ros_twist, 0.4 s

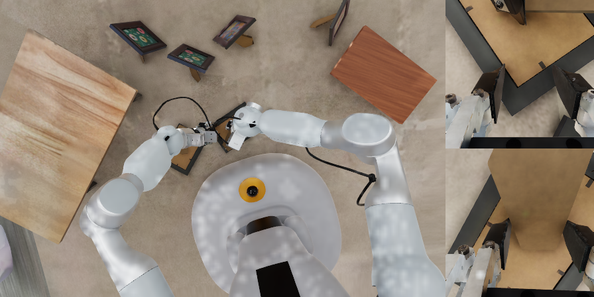R 292 2 29, -21 20 -96, 69 72 0, 47. L 317 70 25, -16 -49 -85, -95 31 0, 46. Camera 467 -19 1162, -20 8 -98, -31 -95 -1

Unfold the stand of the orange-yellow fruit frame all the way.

right_twist: {linear: {x: 0.007, y: -0.007, z: 0.012}, angular: {x: 0.32, y: 0.32, z: 0.01}}
right_gripper: {position: 0.002}
left_twist: {linear: {x: 0.000, y: -0.001, z: 0.000}, angular: {x: 0.00, y: 0.00, z: 0.00}}
left_gripper: {position: 0.046}
